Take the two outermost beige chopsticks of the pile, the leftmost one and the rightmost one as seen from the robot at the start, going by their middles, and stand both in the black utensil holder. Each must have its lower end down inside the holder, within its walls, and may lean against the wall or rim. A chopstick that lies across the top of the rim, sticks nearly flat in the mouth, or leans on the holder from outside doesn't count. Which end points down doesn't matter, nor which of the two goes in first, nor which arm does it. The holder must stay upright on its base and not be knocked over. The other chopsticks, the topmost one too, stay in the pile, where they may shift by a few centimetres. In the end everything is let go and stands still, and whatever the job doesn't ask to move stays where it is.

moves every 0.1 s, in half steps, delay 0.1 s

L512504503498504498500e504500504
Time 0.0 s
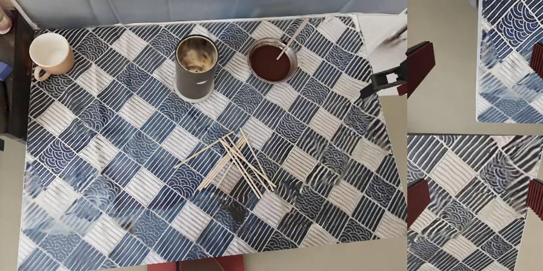C575 R625649317501600502599499513087e656616272 L402649278501600500599499511087e381621236

L545512514496512496500e517502514
L588524524493522491500e535502529
L632536532489532487500e554500541
L670542532487542487500e571496553
L698546526487548487500e587490560
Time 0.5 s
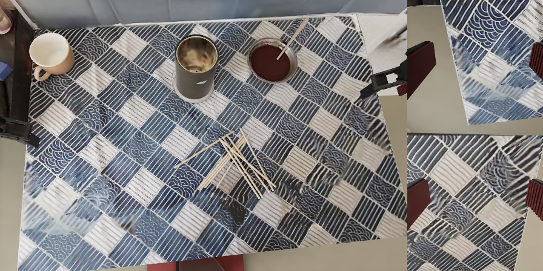C575 R625649317501600502599499513087e656616272 L422655283507600494599492492087e388621241

L717546516487552487500e601482563
L725548501487552489500e611474564
L722548488491552493500e621464561
L711550481494550497500e626454554
L693550480498546502500e628446546
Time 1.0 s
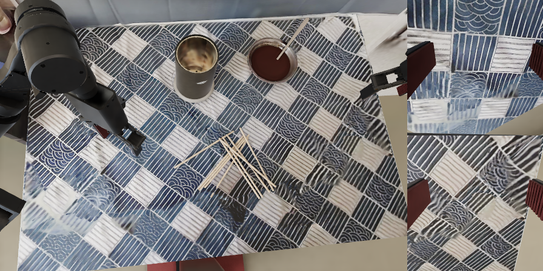C575 R625649317501600502599499513087e656616272 L476668285510597480584481449087e414614256

L668548483504540504500e627440536
L643546495509534507500e620440523
L620542509513530507500e613438512
L598534521515524507500e600442503
L577524531518518506500e587448498
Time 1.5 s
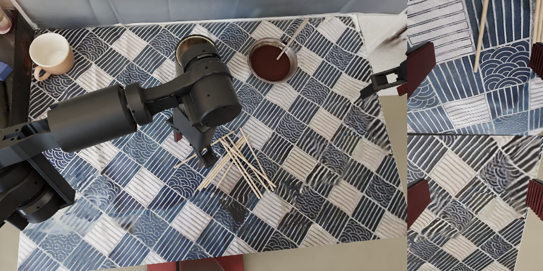C575 R625649317501600502599499513087e656616272 L513680284499599484563488423087e443600264

L559514534518514506500e567458494
L541506530514510503500e551468493
L526502519508506501500e529482495
L511502507e512492497
L504500500
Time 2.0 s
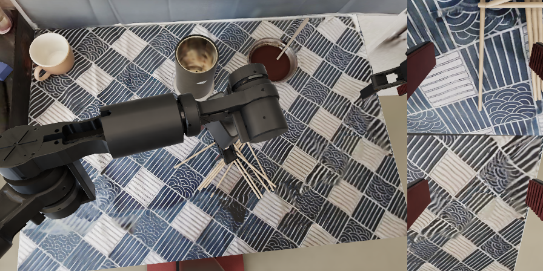C575 R625649317501600502599499513087e656616272 L524683291494600496554499416087e456592263

hold
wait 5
L506504503500498500460
L511508507502500500460
L513508507502500500460
L511508507500500500465
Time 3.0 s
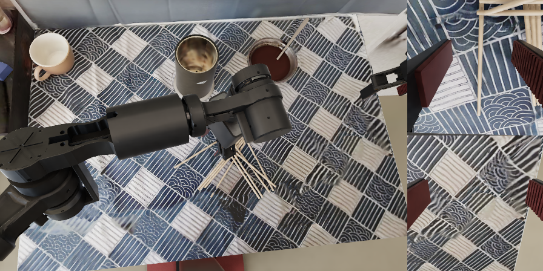C575 R625649317501600502599499513087e656616272 L526684292495600496555500416039e459591262

L508504505500500500484e514480501
L506506503500498500495e510480503
L503508506
L502508504
L500510500
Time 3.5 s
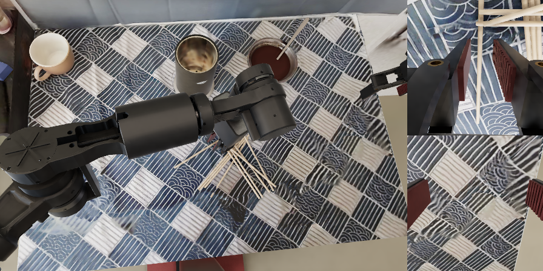C575 R625649317501600502599499513087e656616272 L528686293495600496555499417022e461589261

L500510500
L500510500e506490501
L500508500e506486503
L496510500
L498506502
